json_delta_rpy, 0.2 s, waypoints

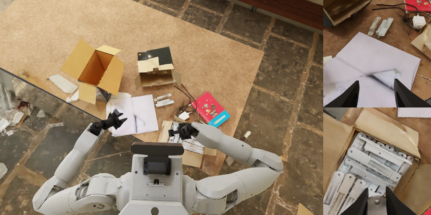R 353 -134 200, 9 22 -97, 97 21 14, 22. L 445 251 206, 56 -63 -53, -74 -67 2, 45. Camera 50 -6 1447, 36 0 -93, 5 -100 1

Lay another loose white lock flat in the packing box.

{"right": {"position": {"x": -3.9, "y": -21.0, "z": -28.7}, "rotation": {"roll": 0.2, "pitch": 0.3, "yaw": -6.7}, "grip": 0.00}, "left": {"position": {"x": -0.1, "y": 0.0, "z": -0.2}, "rotation": {"roll": 0.0, "pitch": 0.1, "yaw": 0.0}}}
